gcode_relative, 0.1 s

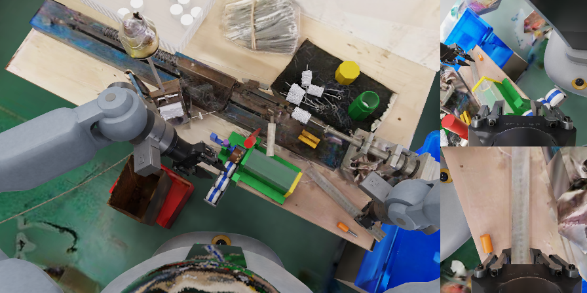R 229 -382 16, 1 0 -100, 76 -65 1, 30. L 288 13 180, -17 -61 -78, -32 78 -54, 44. Camera 116 -6 1044, 27 2 -96, 7 -100 0

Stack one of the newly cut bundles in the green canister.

T1 G91 G1 X0.3 Y-0.5 Z0.0 A0.0 B0.0 C0.0 S14.6
T2 G91 G1 X-2.9 Y-0.1 Z-6.1 A2.3 B-2.0 C-2.8 S44.0
